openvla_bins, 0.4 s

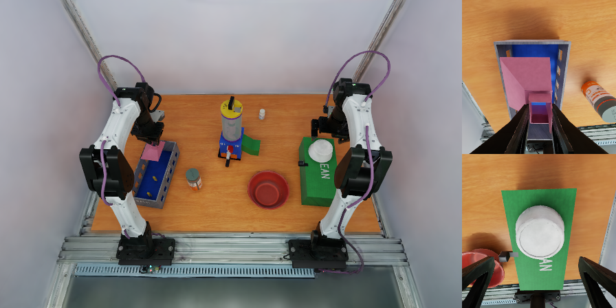R 352 -55 926, 1 50 87, 99 11 -7, 91. L -289 -48 947, 2 49 87, 99 14 -10, 23. Camera 966, -1 -51 -86

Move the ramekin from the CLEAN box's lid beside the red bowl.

128 128 128 128 128 128 255 128 128 128 127 128 128 46
